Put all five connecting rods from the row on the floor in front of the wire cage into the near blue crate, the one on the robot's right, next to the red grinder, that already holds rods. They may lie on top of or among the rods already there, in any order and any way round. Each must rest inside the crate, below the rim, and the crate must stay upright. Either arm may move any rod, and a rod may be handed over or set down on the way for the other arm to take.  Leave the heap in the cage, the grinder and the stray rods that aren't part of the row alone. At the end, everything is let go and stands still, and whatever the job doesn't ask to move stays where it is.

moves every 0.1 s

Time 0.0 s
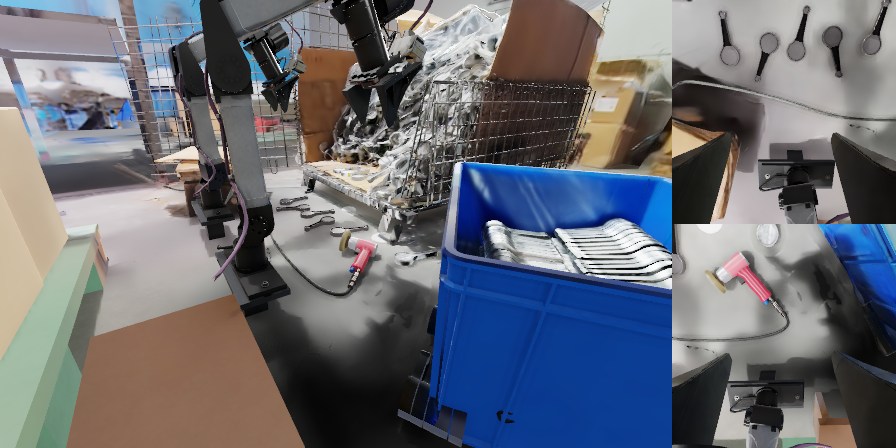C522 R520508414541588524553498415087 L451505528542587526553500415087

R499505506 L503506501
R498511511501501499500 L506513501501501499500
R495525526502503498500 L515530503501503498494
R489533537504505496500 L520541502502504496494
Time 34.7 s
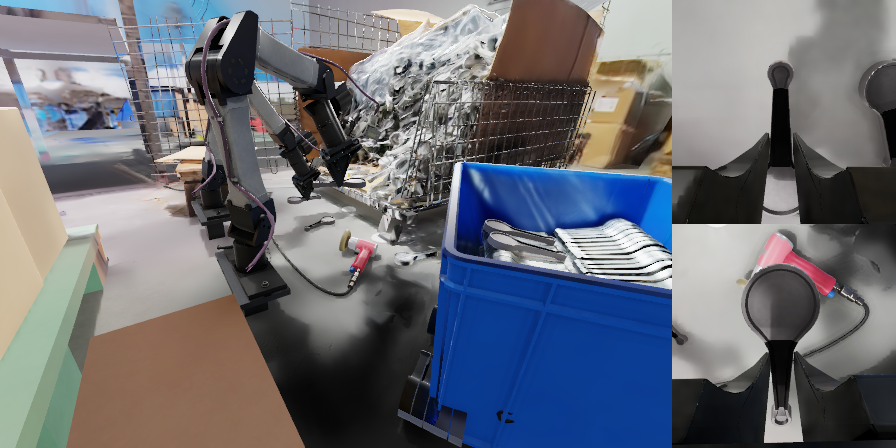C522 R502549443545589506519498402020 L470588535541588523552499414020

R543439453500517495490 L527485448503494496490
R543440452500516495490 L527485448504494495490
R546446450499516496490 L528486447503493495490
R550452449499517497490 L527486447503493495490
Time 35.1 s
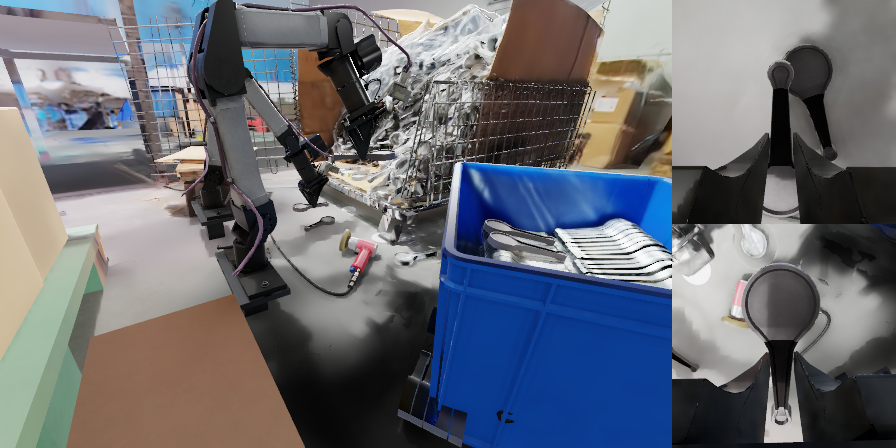C522 R518525424550586496492500400020 L479588511541589523548500412020

R556466449497513497490 L528486448503493495490
R560476450496508496490 L531485448503493495490
R563485449494504496490 L536489449503493493490
R566490450494503495490 L538495449502493492490
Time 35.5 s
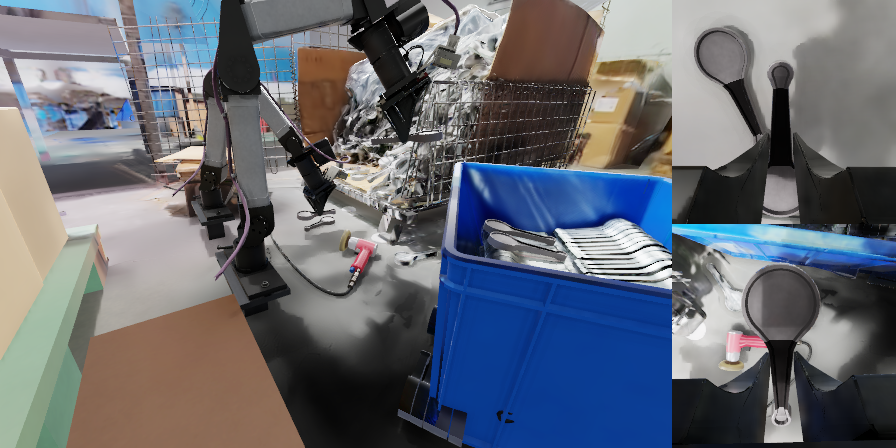C522 R535515409555583487477501403020 L485588492541588523547501412020

R570497452494502494490 L528513464501492491490
R571503453494502495490 L522526479501492489490
R571506453495503495490 L509529494501492494490
R572507452495503495490 L491532504502493502490
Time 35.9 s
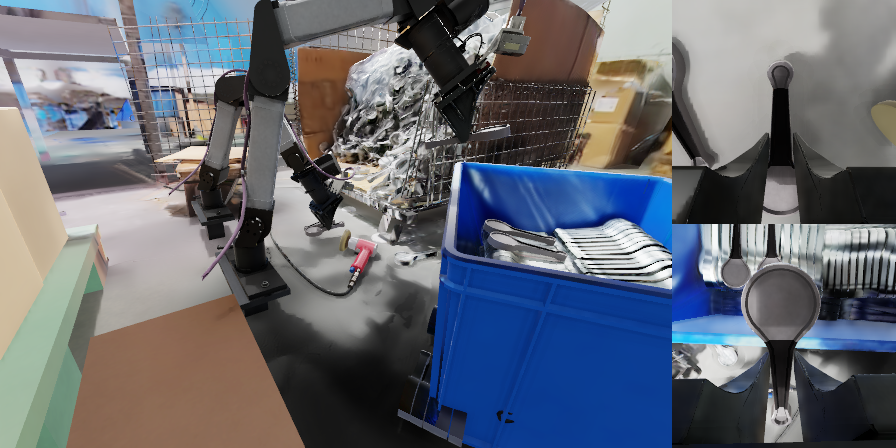C522 R562513390562575479468500405020 L492597481547585524549497413020

R570515453496504495490 L490522506502495503490
R570523454496505495490 L496512505502496502490
R553549466500503505490 L500502504502497500490
R538572476505500515490 L503498504502497498490
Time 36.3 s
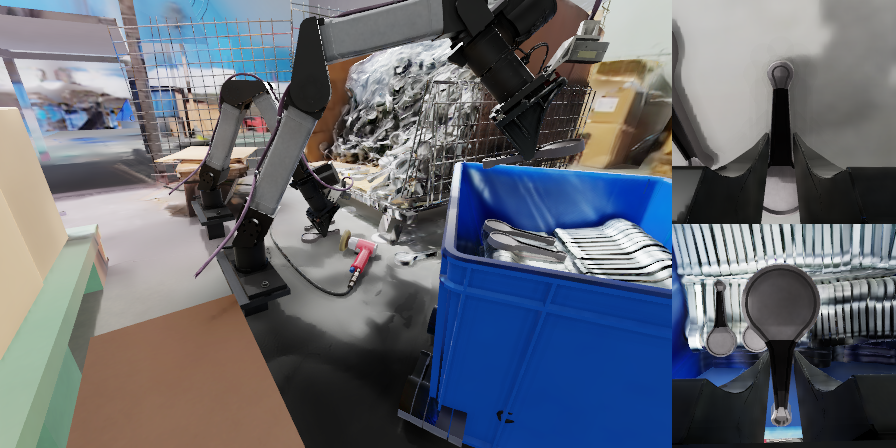C522 R582521376563573473461499408020 L489603482543587525550500414020

R523585488508498520490 L503498504502497498490
R515589495509497520490 L503498504502497498490
R509578499509497518490 L503498504502497498490
R507568500508498516490 L503498504502497498490
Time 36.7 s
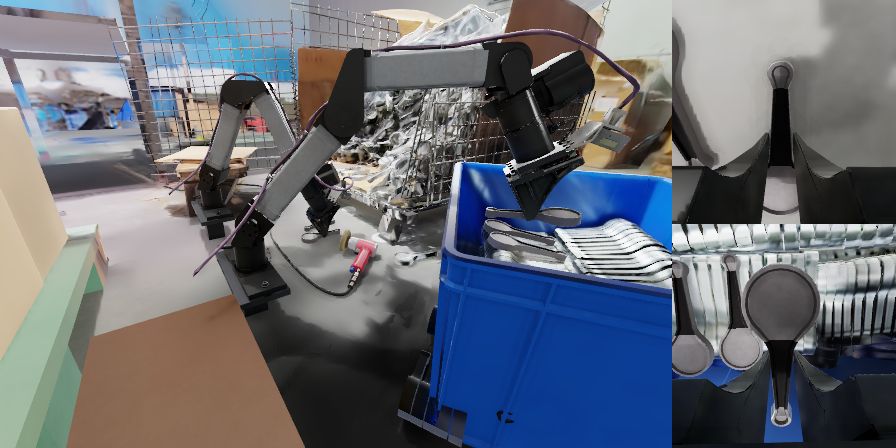C522 R586546374546586480462498407020 L489603482543587525551500414020

R505556499506498512490 L503498503502498499490
R504548499504499509490 L502498503
R502535499503499507490 L502498502
R502530499502499505490 L502498502
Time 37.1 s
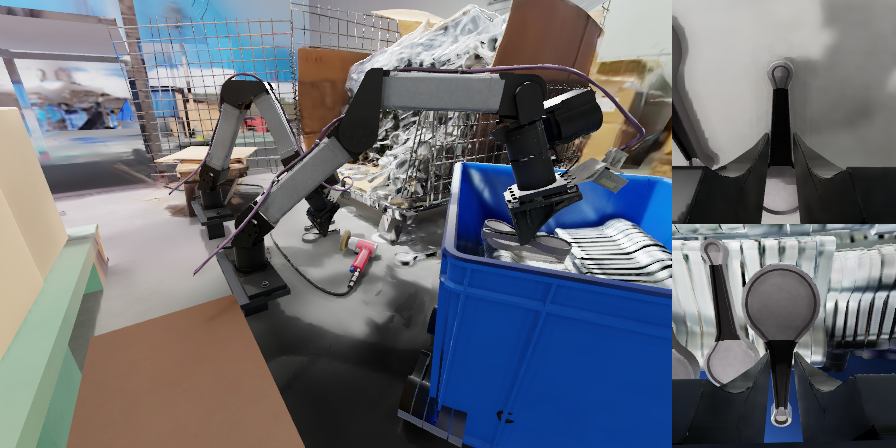C522 R587557375539591483463499407020 L489603482543586526552500414020

R502523498501499504490 L502498502
R501518498501500503490 L502498502
R500517497501500504490 L502498502
R500517498501500504490 L502498501
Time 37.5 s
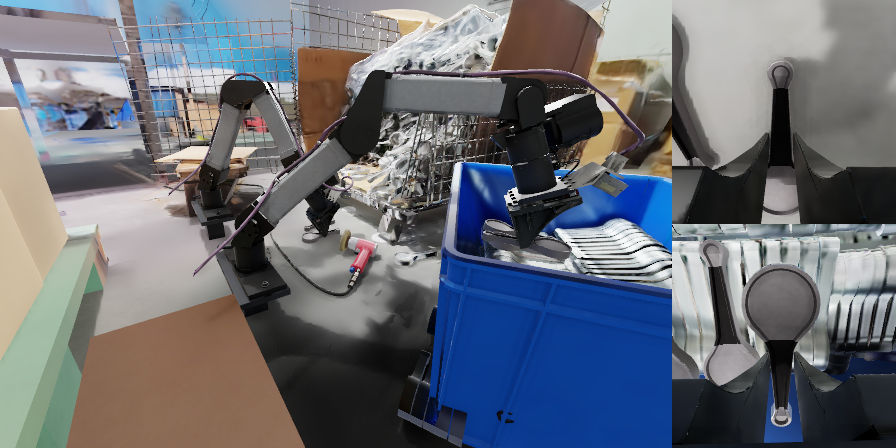C522 R587558375538591484463499407020 L489602482543586527552501414020

R500517497501500503490 L502499500
R499516498501500503490 L502499500
R499513498 L502499500
R499512498 L502499500
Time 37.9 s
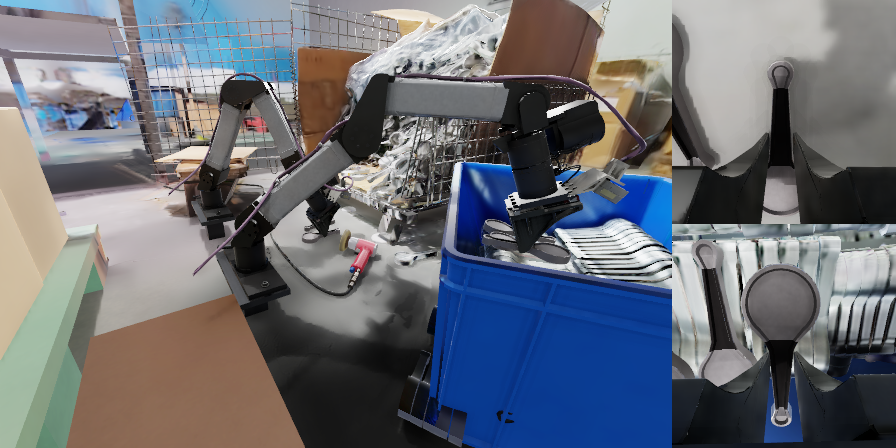C522 R587561374537592484463499407020 L489602482543586527552501415020

R499508499 L502499500
R499503500 L502499499
L501500497
L501500497
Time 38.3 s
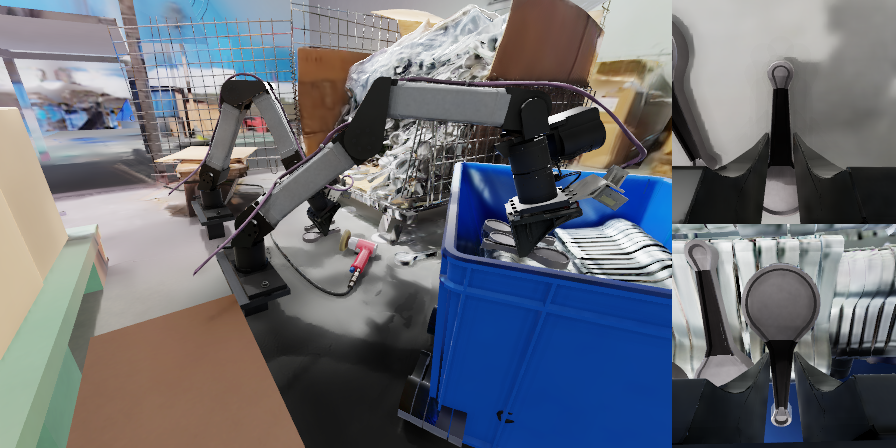C522 R587563374536592484463499407020 L490602483543585529553502415020

L500500497
L500501497
R500497500 L500501497
R500497500 L500501498
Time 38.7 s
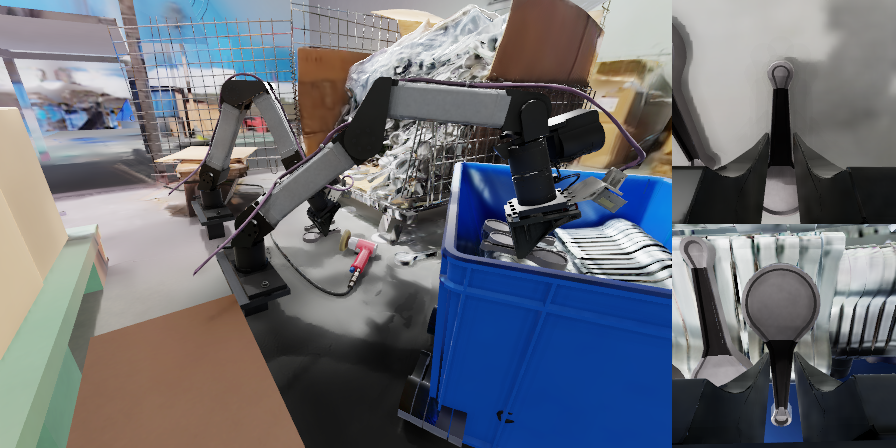C522 R587563374535592485463498407020 L490602482544586528552501415020

R501496500 L500500498
R500497500
R501497500
R500497500
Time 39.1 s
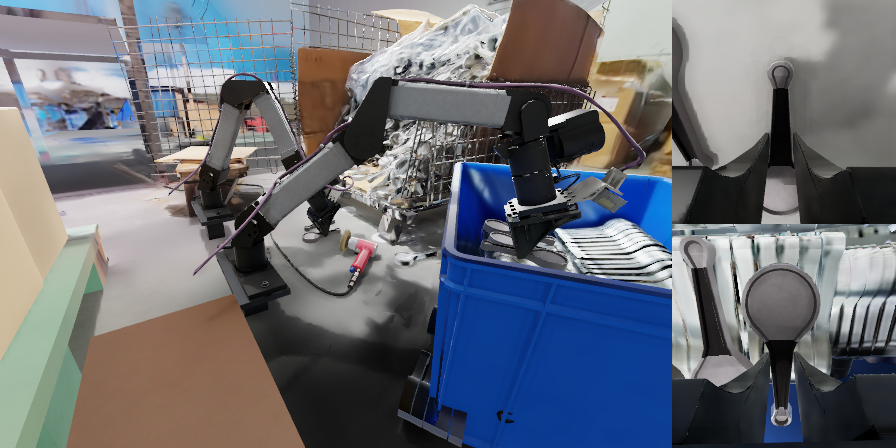C522 R587563374535592485463498407020 L490602482543586527552501414020

R500497500499500499522 L500500500500500500522
R500497500500500499522 L500500500500500500522
R500497500500500500519 L500500500500500500519
R500496500
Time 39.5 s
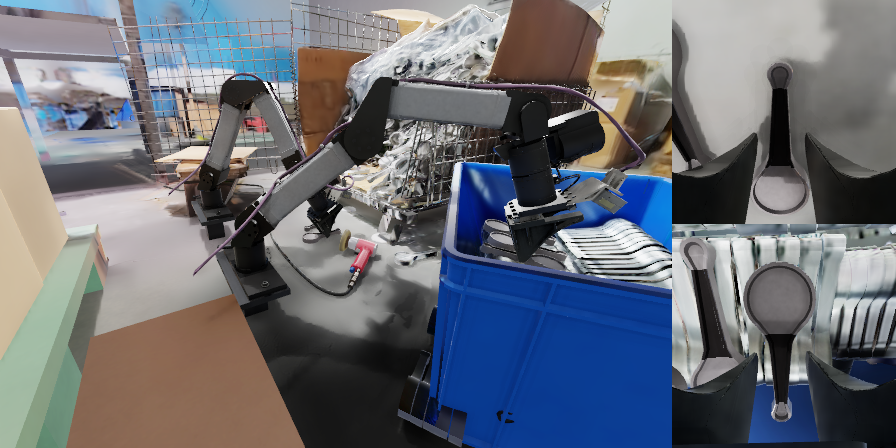C522 R587564374535592485463498407041 L490602482544586527552501414041

R500495500
R502495500
R502496500
R502484500499500496500 L503491500500500497500
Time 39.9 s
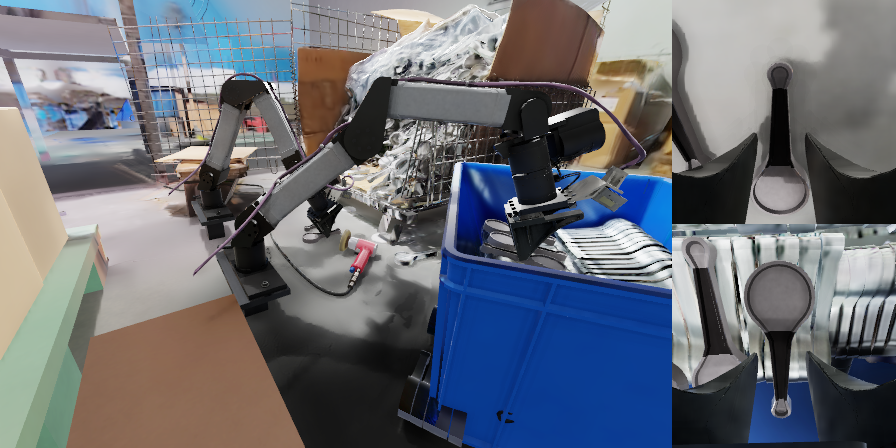C522 R587563374535592485463498407041 L490602482544586527552501414041

R502473500499500494500 L508482499499500494500
R500459501498500491500 L507470500499500494500
R498449501496500489500 L506458501499500495500
R495432502493500485500 L498443515500500495500
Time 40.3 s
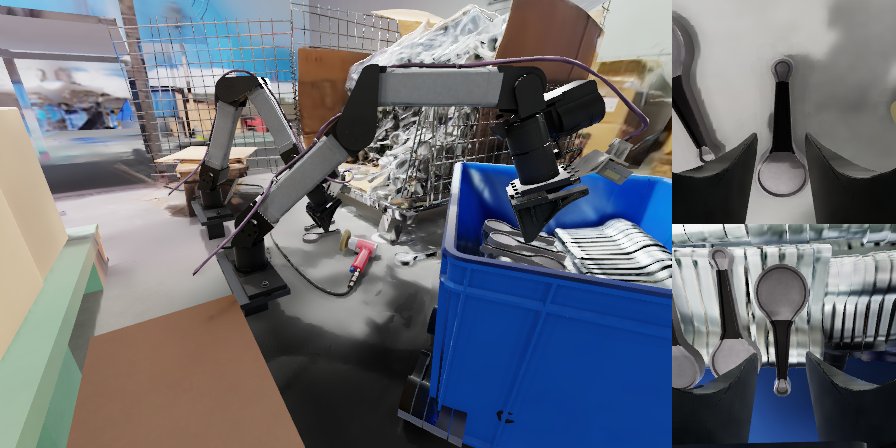C522 R587551374544588483463501407041 L489596482543586527552501414041

R491423503491500484500 L493434528500500495500
R478425512490500484500 L482442548500500495500
R468430523490499485500 L473456558500501497500
R451455538494496494500 L460473563500503501500
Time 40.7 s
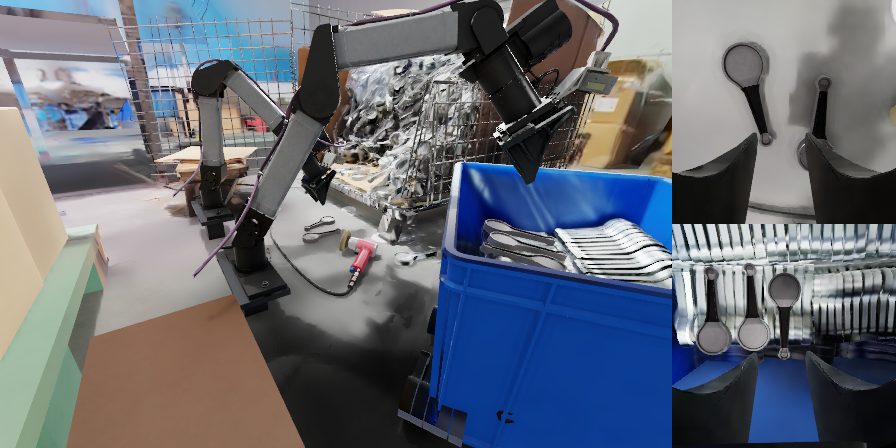C522 R580524378561576478465500406041 L484577499546584529557497418041

R441477545497494503500 L452484562500505504500
R435499550499494508506 L453485560499507503500
R434510552501495510506 L455483558499508503500
R433512553501496509506 L456483556500509502500
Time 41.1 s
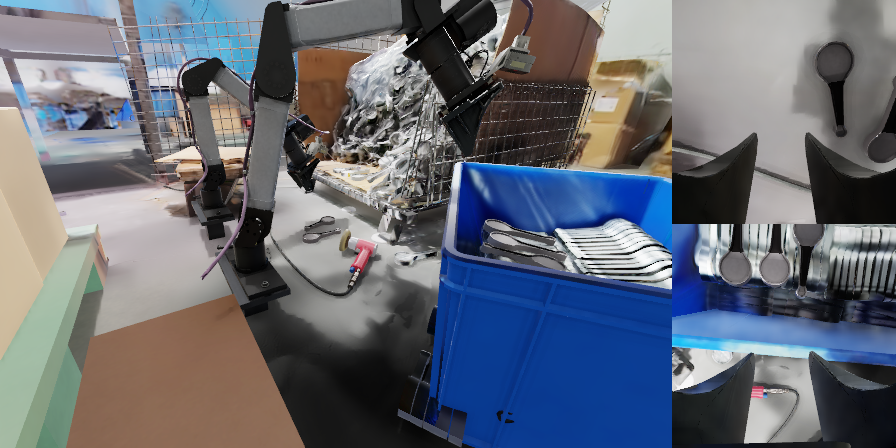C522 R558519395559579483476498403046 L467573522540587529560499420041

R433510552502496508500 L460481556500510501500
R435513553502497508505 L469476554501510499500
R438518554502498508500 L477473553502511497500
R443529556501496508500 L483478543503510497500
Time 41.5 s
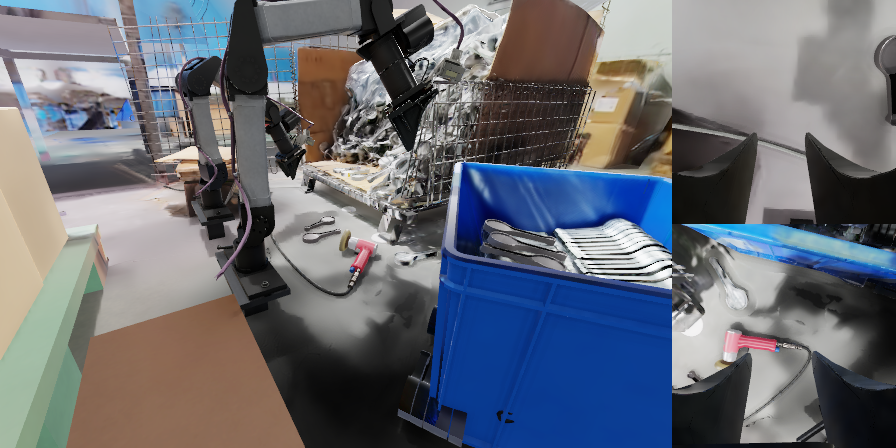C522 R538520412554584490485498401051 L455567539538589527559499419041

R446536556501495507500 L485486535502509498500
R450544555500492506500 L490492522500508499500
R455548556501489504500 L495494516500507499500
R462554555501487504500 L500495508501506498500
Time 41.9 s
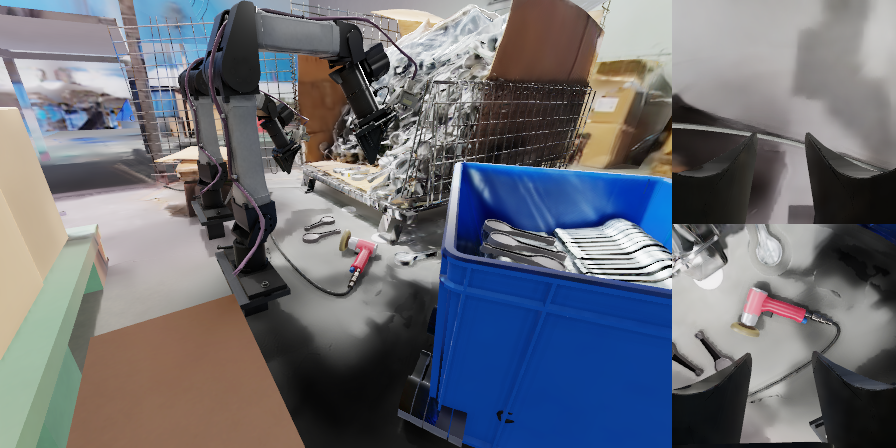C522 R520533436550587502504500400051 L449564549539589525555500416041

R464559553500486504500 L502496504501504498500
R466563553499485505500 L503497501501503498500
R465568553497485506500 L503497501
R465574553496484507500 L502497501
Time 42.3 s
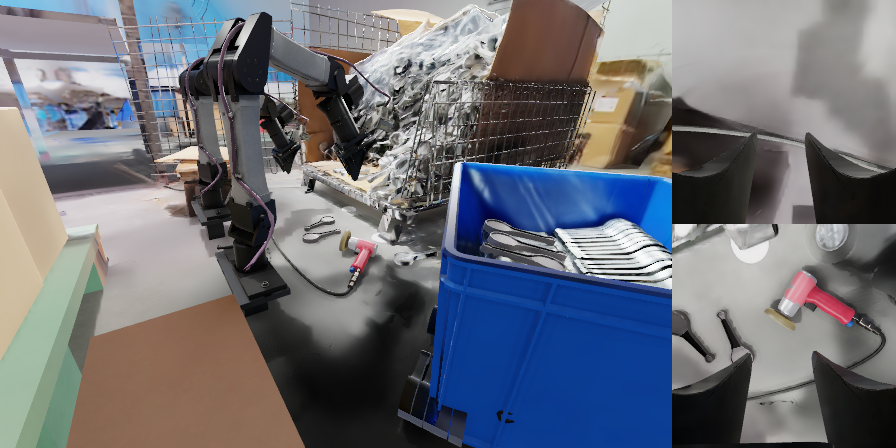C522 R510548456548586515523504403051 L450564549539589525553500415041

R463576551496484508500 L502497501
R463575550496483507500 L502497501
R462575549495482507500 L502497502
R465574540495483507500 L501498502
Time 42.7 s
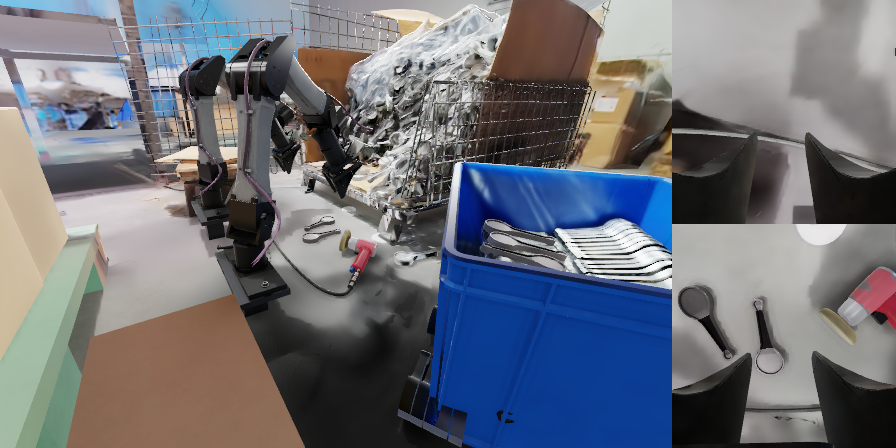C522 R501568477541587526542507409051 L450564549540588524552499415041

R468572532494483507500 L501498502
R476564519494488505500 L501498502
R479560510494493504500 L501498501
R485548501495496503500 L500498501
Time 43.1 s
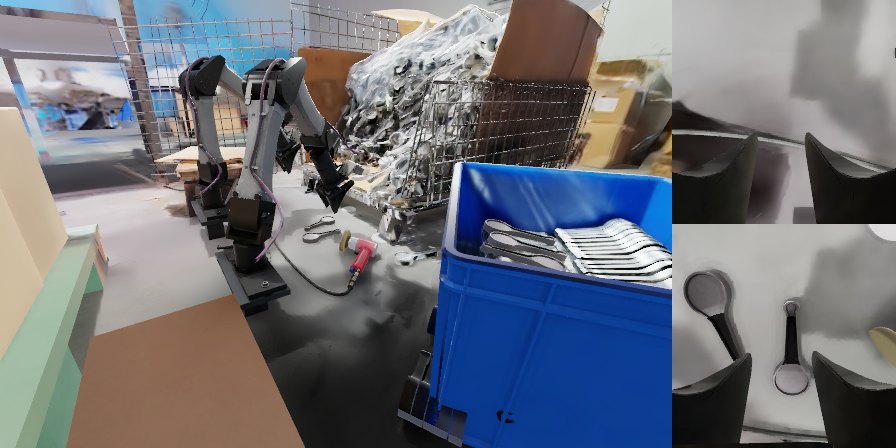C522 R495583487536588530552508415051 L450564549541588524552499415041

R488540494494498503500
R490532489494499502500
R491526490494499502500
R491523489494499502500
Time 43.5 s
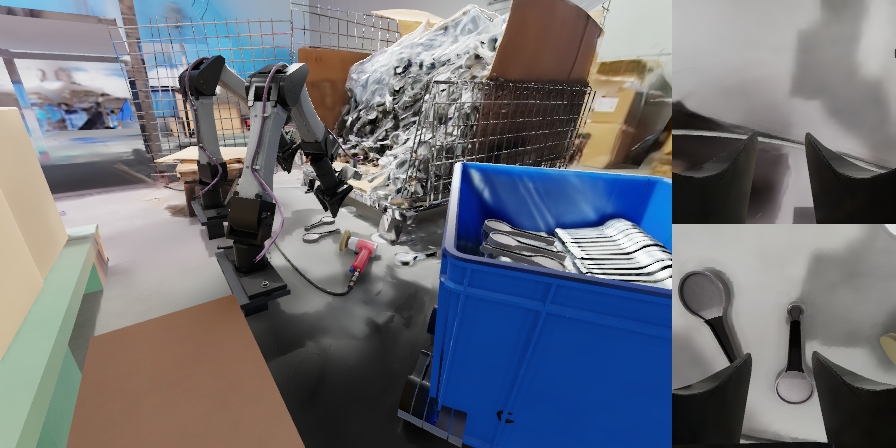C522 R495587487535589530552508415051 L450564549541588524552499415041

R491522489494499502500
R491521489495499502500
R491521489495499502500
R492518490495499502500
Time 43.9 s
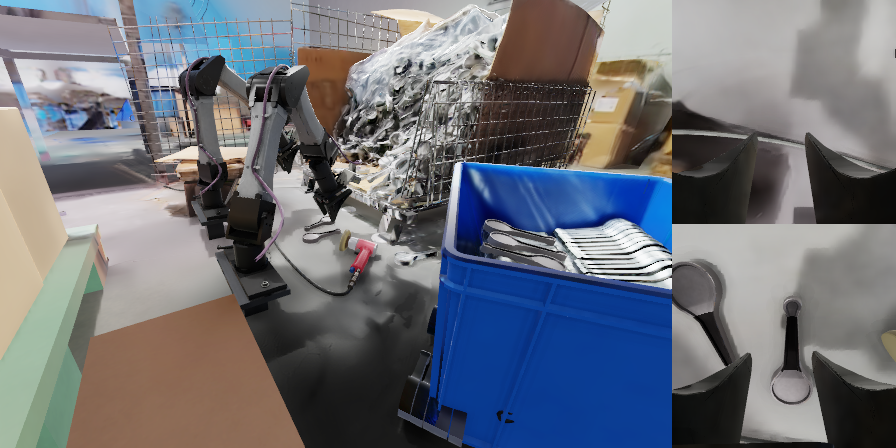C522 R494589486534590528553507415051 L450564549541588524552499415041

R496511495497500501500
R498504499
hold
hold
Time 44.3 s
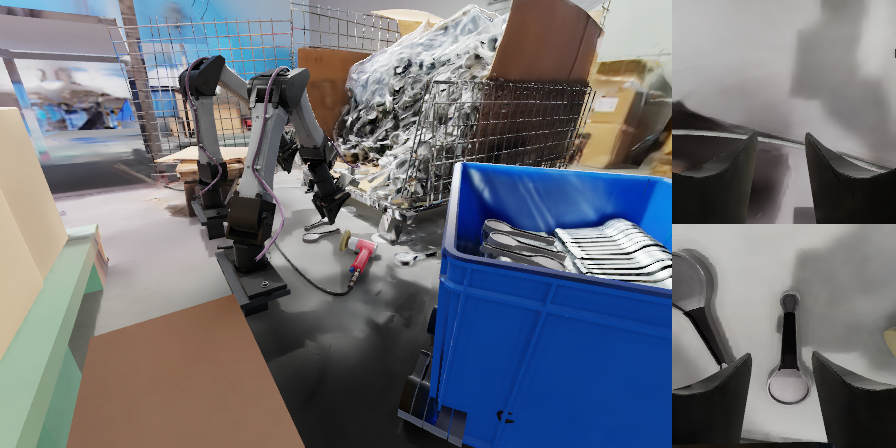C522 R493592485533591526553505415051 L450564549541588524552499415041

hold
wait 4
R496511500498500501500
R491521500495500502500
R490529495492500502500
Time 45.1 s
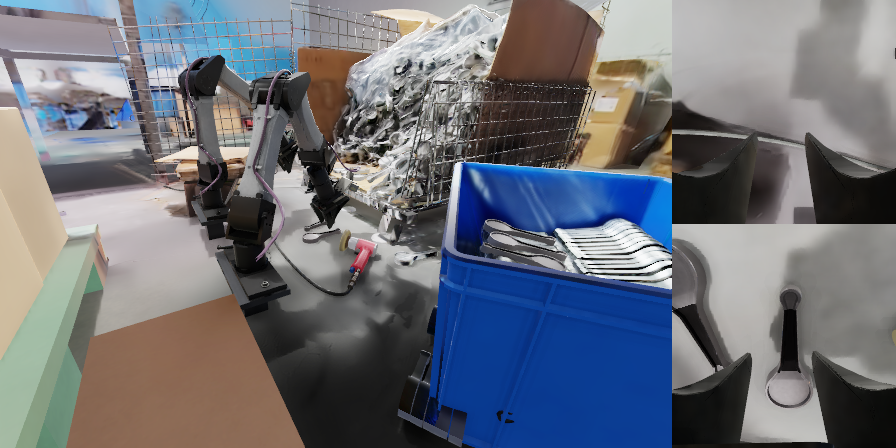C522 R490597484531592523553503415051 L450564549541588524552499415041

R494528493492500502500
R500517496495501501500
R502510498497501500500
R504502502
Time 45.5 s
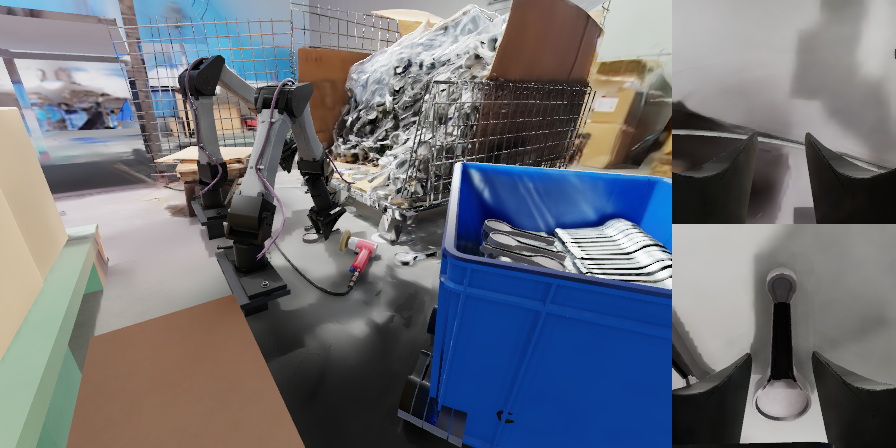C522 R488604480529594516554498416051 L450564549541588524552499415041

R504498504
R504498504
R505498504
R504498504
R504498504
R504498504
R505498504
R504498504
R504498504
R504498504
R504498504
R504499503
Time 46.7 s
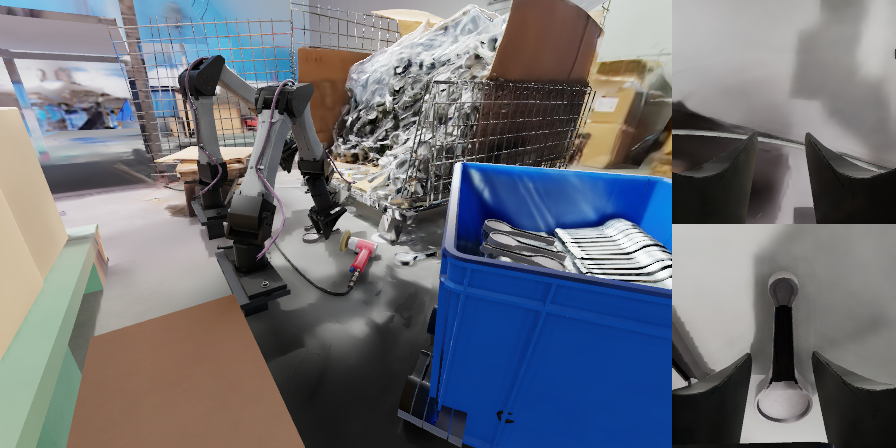C522 R489604481530594516553498415051 L450564549541588524552499415041

R503498502
R502499501
hold
hold
hold
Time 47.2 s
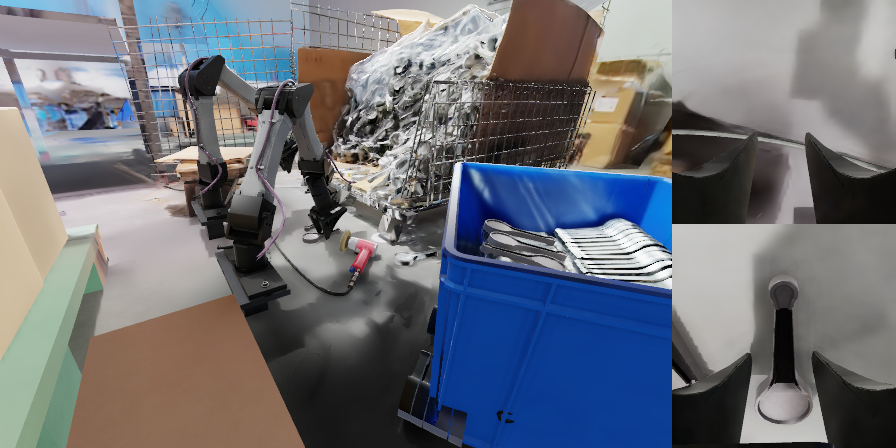C522 R489604481530594516553497415051 L450564549541588524552499415041

R500499500500500500460
R500499501500500500460
R500499501500500500465
R500499500501500501480
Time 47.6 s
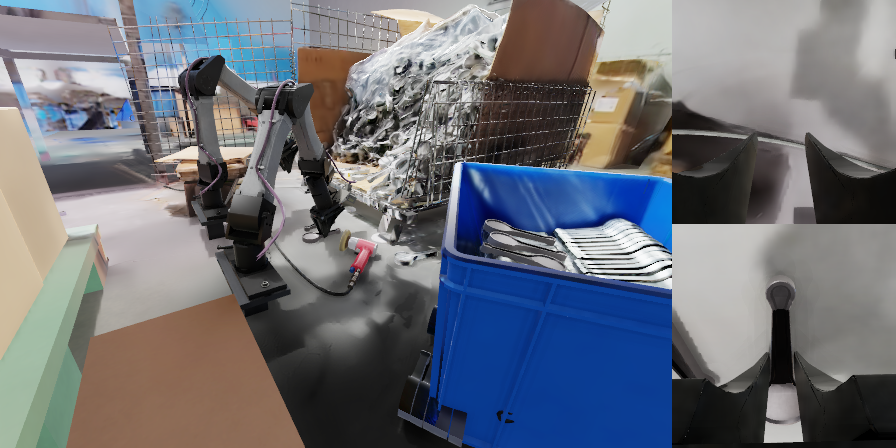C522 R489604481530594516553497415020 L450564549541588524552499415041

R500499500501500501480
R499499500501500501480
R500489505503499500490
R501480510506499499490
R499466506505500499490
R496452503503500500490
R500429491503503499490
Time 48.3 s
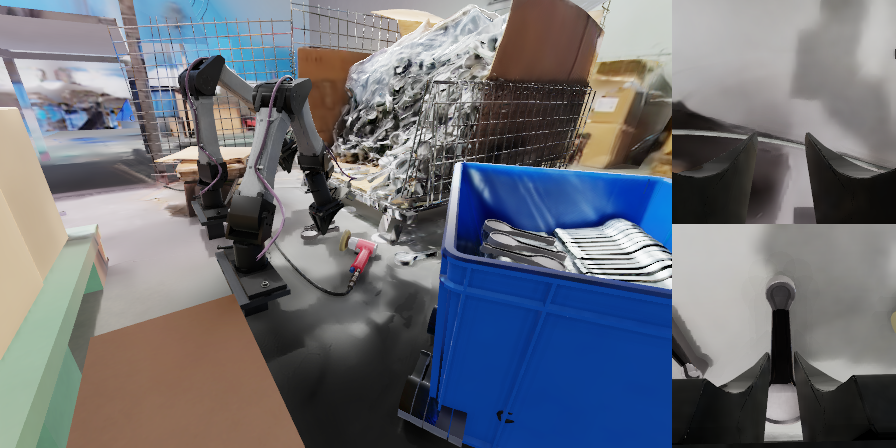C522 R488598478529595511553494415020 L450564549541588524552499415041

R506415484505505498490
R516413471507511495490
R526420460508516492490
R532429446507519492490
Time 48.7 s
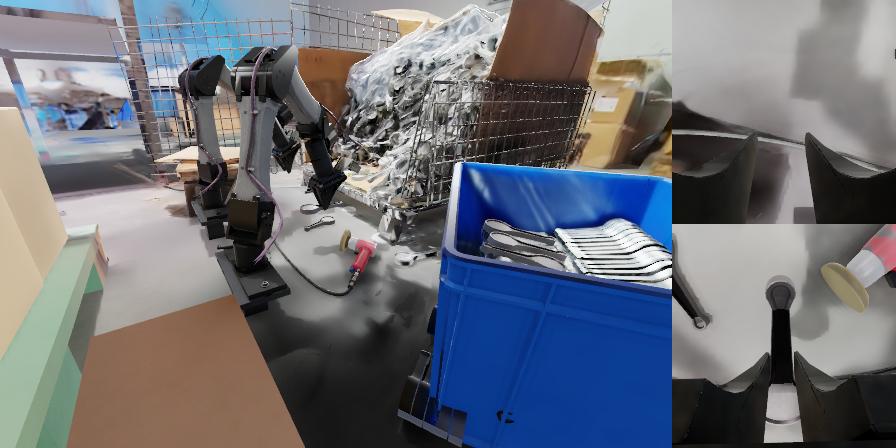C522 R490575470532594512546496411020 L450564549541588524552499415041

R531438435503519493490
R529441433502518493490
R528442435502517493490
R528441435502517492490
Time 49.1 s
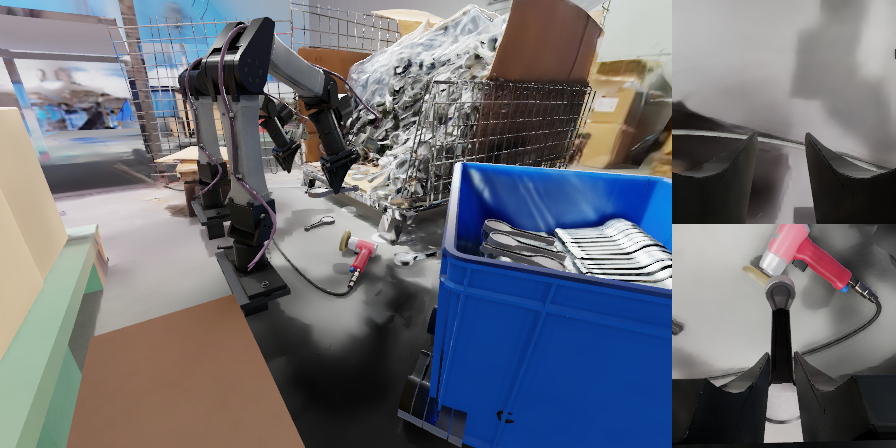C522 R500555448538592505525495403020 L450564549541588524552499415041

R529438437503516492490
R532434441504515490490
R532433440504514490490
R534438437502514490490
